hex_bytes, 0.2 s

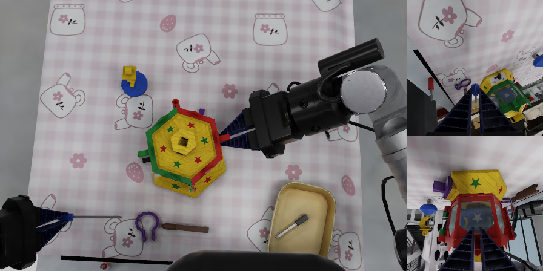R 37 855 177, -75 64 -15, 20 0 -98, 11. L -260 866 32, 48 83 30, 1 -35 94, 13. Camera 968, 0 98 21, 100 0 0

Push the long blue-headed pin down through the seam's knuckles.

800800800800800800FFF7618E07C879E7D19D2FFF
